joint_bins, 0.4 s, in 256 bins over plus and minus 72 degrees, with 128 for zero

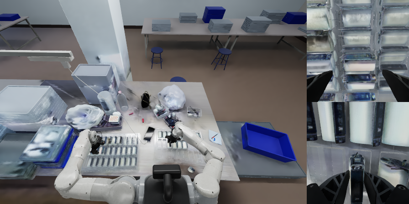R joints 145 52 -161 -82 152 49 -70, 408 -101 40, -9 26 -96, -3 -97 -26, 22. L joints 153 4 -136 -81 -2 -6 -71, 327 537 122, 0 0 -100, -100 -1 0, 80. Camera -46 59 1202, 64 0 -76, 1 -100 0

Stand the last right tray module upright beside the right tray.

132 125 128 122 138 125 120 17 128 128 128 128 128 128 128 255
